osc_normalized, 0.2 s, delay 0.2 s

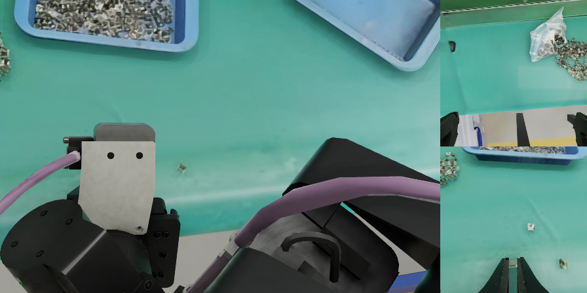R 282 -73 13, 83 -1 -55, 0 -100 1, 6. L 275 277 316, 49 1 -87, 2 -100 -1, 90. Camera 3 3 714, 40 -23 -89, -9 -97 21

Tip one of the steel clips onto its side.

[0.000, 0.000, 0.000, -0.003, 0.006, -0.002, 0.43, 0.000, 0.000, 0.000, 0.000, 0.000, 0.000, -1.00]
